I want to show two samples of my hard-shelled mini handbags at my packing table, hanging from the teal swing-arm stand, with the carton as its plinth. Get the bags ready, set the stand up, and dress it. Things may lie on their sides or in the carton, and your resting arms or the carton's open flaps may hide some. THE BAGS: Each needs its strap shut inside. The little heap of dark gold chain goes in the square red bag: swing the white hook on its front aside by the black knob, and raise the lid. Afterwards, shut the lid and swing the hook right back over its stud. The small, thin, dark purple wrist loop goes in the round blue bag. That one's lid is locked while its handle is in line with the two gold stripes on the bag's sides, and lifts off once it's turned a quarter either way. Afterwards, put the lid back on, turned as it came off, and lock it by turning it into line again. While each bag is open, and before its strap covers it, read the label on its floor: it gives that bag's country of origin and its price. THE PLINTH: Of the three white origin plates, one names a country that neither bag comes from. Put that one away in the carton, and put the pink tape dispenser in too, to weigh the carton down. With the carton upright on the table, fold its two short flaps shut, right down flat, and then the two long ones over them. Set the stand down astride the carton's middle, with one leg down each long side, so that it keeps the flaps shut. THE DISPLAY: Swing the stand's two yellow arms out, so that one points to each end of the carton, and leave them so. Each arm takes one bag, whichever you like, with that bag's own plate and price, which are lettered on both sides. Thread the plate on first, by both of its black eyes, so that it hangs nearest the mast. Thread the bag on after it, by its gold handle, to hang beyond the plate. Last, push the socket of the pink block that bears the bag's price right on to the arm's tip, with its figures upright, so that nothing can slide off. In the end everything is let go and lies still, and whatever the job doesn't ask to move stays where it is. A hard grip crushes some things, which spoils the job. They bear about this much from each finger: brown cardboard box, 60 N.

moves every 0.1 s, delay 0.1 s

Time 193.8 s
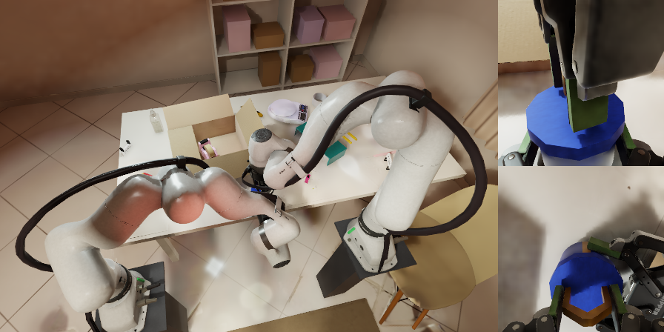C554 R514757402501600499553499415045e592611372 L513767406478516596598500522070e453662345

L496500500
L496500500
L496500500
L496500500
R499500500500485501490 L496500500
R499500500500470501490 L496500500
R499500500500457501490 L496500500
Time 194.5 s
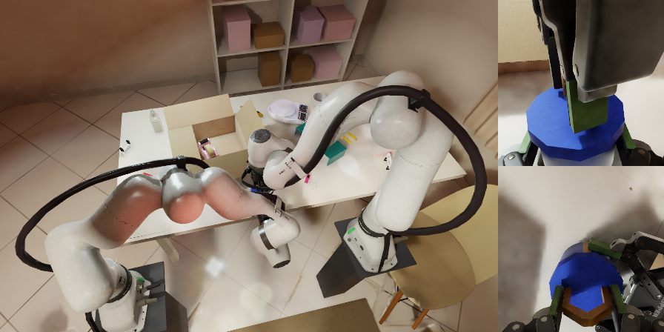C554 R514757402502600500557499418045e591611372 L513767406478516596598500522070e453662345

R499500500500451501490 L496500500
R499500500499448501490 L496500500
R500500500499447501490 L496500500
R500500500499447501490 L497500500
R500500500499447501490 L497500500
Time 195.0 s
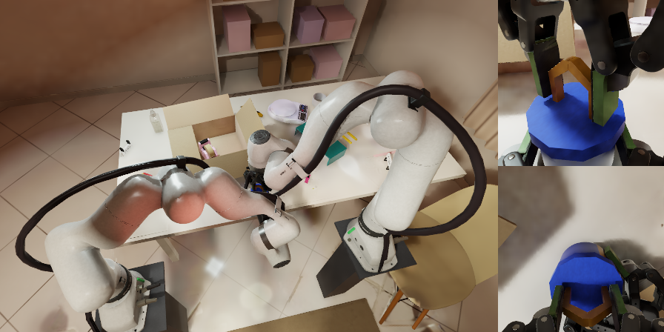C554 R513757402502600501593498464045e592611373 L513767406478517596597500522070e453662345

R500500500499447501490 L497500500
R500500500499446501490 L497500500
R500500500499446501490 L497500500
R500500500499446501490 L497500500
R500500500499461502490 L497500500
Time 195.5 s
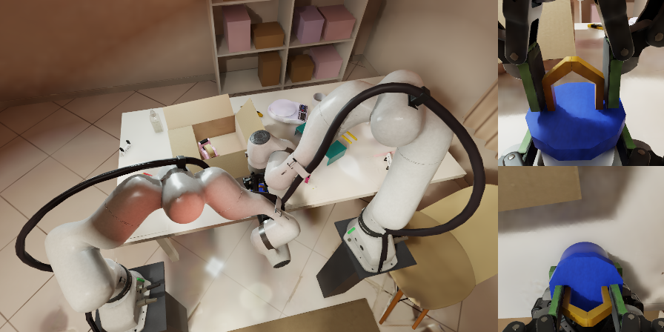C554 R513757402502600501596498528045e592611374 L513767406478517596597500523070e453662345

R500500500499476502490 L497500500
R500500500500488502490 L497500500
R500500500500493502490 L497500500
R501500500500495502490 L497500500
R501500500500496502490 L497500500
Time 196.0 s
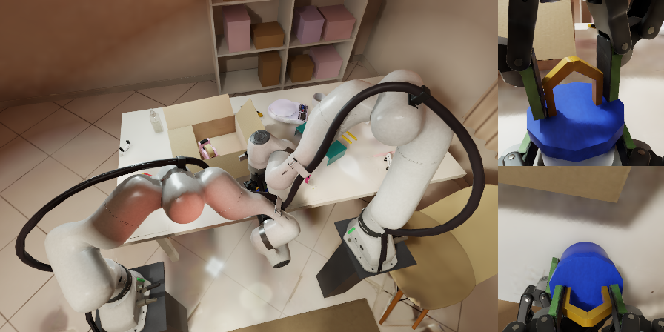C554 R513757402502600501587498550045e592611374 L513767406478517596597500523070e453662345

R501500500500497502490 L497500500
L497500500
L497500500
L497500500
L497500500
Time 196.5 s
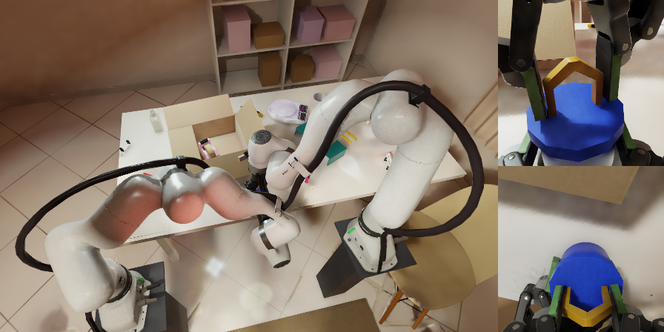C554 R513757402501600501585499553045e593611375 L513767406478517596597500523070e453662345

L497500500
L497500500
L497500500
L497500500
R501499500500501500519 L497500500499500500515
